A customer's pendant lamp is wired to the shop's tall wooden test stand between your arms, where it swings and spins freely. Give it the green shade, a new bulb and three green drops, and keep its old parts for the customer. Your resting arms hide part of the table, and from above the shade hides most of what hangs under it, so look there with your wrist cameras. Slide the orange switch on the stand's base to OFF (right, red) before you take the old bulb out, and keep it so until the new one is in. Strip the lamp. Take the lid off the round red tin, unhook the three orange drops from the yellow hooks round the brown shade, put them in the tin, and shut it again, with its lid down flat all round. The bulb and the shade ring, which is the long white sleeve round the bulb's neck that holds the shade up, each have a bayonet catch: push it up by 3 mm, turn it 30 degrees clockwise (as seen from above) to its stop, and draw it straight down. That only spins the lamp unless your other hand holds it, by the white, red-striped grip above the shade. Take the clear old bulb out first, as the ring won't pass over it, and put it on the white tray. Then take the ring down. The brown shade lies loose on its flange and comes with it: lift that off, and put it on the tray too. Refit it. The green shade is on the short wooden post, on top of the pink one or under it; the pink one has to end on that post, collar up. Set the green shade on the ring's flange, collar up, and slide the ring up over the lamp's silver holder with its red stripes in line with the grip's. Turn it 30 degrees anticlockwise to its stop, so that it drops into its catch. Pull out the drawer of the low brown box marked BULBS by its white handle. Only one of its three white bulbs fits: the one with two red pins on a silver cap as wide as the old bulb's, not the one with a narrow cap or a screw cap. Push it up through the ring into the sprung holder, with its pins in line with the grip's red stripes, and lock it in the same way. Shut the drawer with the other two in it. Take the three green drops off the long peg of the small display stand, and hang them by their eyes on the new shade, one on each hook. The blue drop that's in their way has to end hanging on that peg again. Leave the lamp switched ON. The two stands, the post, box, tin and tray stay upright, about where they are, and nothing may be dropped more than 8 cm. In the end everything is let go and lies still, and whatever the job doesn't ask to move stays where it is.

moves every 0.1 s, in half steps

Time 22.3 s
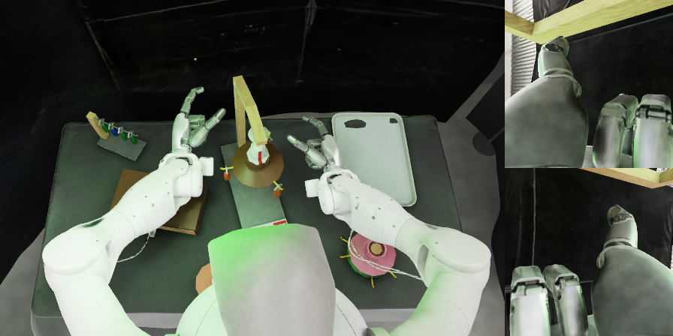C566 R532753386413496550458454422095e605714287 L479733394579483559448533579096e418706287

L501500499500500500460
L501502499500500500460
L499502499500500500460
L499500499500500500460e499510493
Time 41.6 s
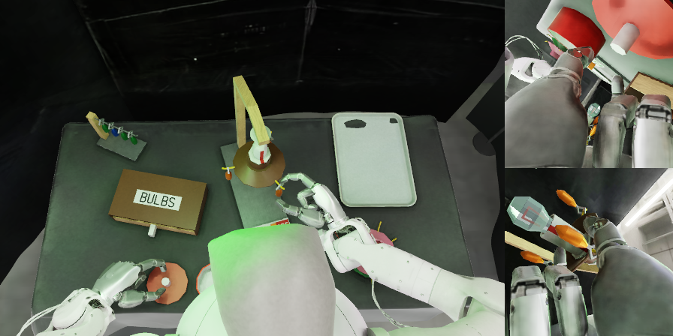C566 R519741337403510522478500402042e623715262 L444777290571570504495499600040e396696208

R493498501
hold
hold
hold
R500500500500500500465
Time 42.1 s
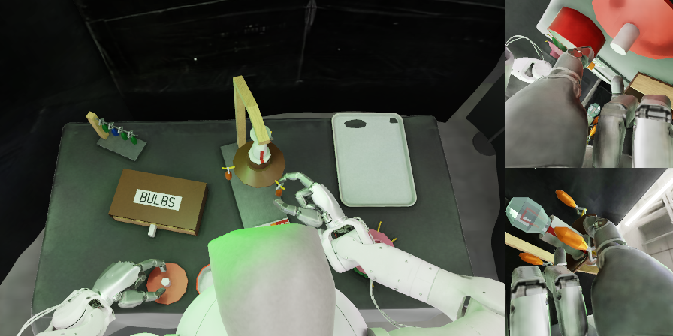C566 R519741337403510522478500402029e622715263 L444777290571570504495499600040e396696208

R500500500500500500465
R500500500500500500493
hold
hold
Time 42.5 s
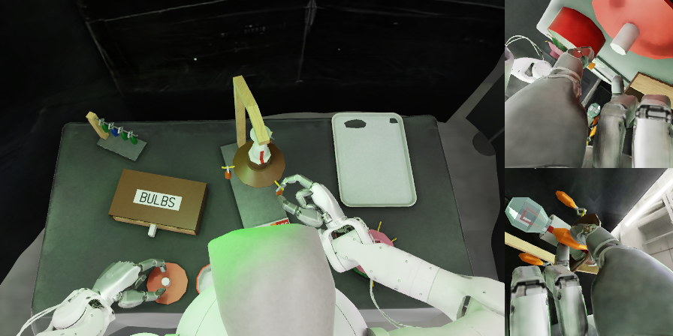C566 R519741337403510522478500402012e623715263 L444777290571570504495499600040e396696208

hold
R506492494
R511482486
R518474481
R521470479
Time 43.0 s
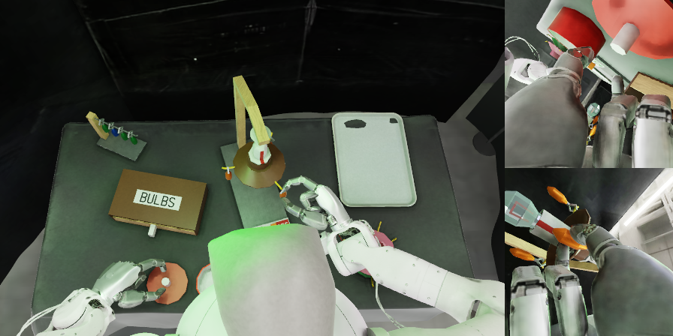C566 R521736334403510522478500402012e625712261 L444777290571570504495499600040e396696208

R513484487
R504498499
hold
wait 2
R494506494503494494500e500498503
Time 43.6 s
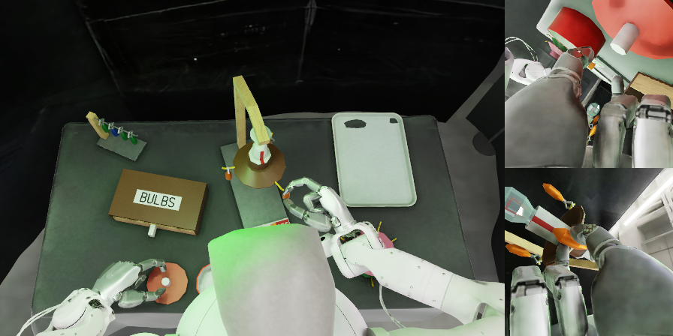C566 R522735333403511521479501402012e627710260 L444777290571570504495499600040e396696208

R483524483508480483500e500496508
R479548470513466470500e497494514
R481566465514462460500e497492517
R493568470511466460500e499492516
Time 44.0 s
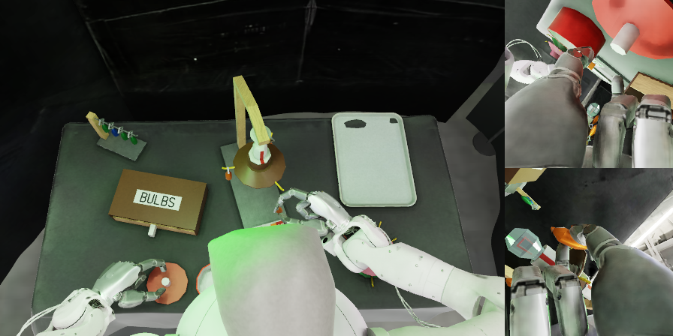C566 R519747326406533500504511401012e626709262 L444777290571570504495499600040e396696208

R501548482507478473500e499494510
R501520493503492489500e499498504
R499504499
hold
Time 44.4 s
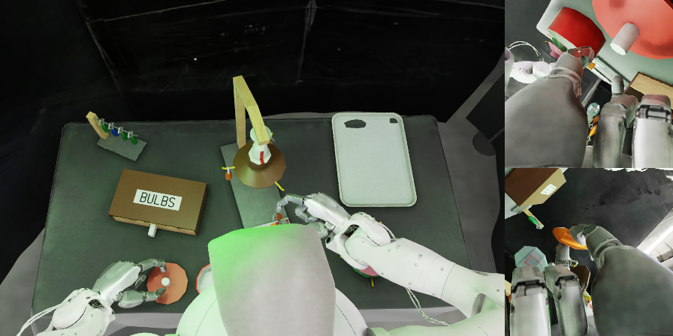C566 R519751324409541495512513401012e626708263 L444777290571570504495499600040e396696208

hold
hold
R491502494500494500500e497504503
R469506478501484496500e489510514
R442512457504470490500e479518527
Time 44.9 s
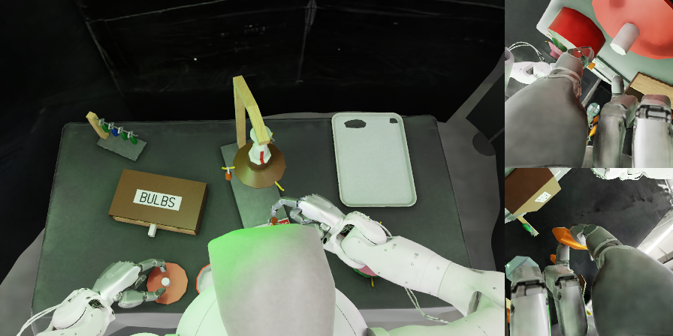C566 R514752321411544487521513403012e624710266 L444777290571570504495499600040e396696208

R420520438508458486500e468526538
R409528424513450479500e457530550
R407536414517444472500e447528557
R415542413524442467500e437526561
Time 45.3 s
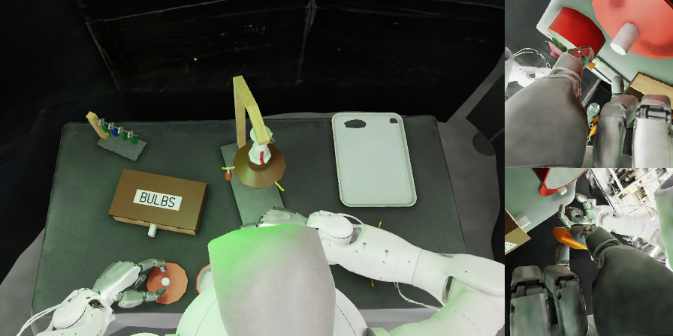C566 R496760304432562461559515421012e614715276 L444777290571570504495499600040e396696208

R427546420529442462500e430520563
R442550437534446460500e427514560
R454548455539452460500e425508558
R467542473541460462500e430500551
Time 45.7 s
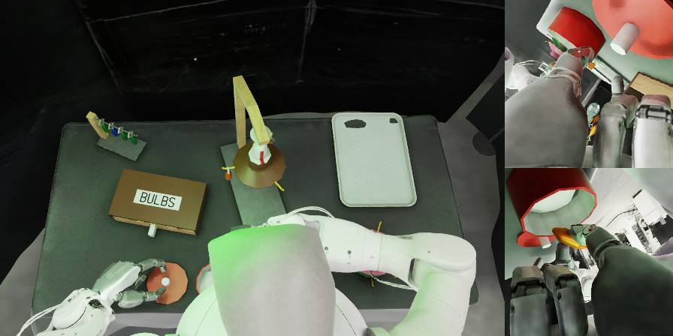C566 R485771292471588463588509453011e599718288 L444777290571570504495499600040e396696208

R474534489539468466500e434496544
R480524500535476473500e444494534
R484514504528482480500e456494524
R490508504517490489500e473496513
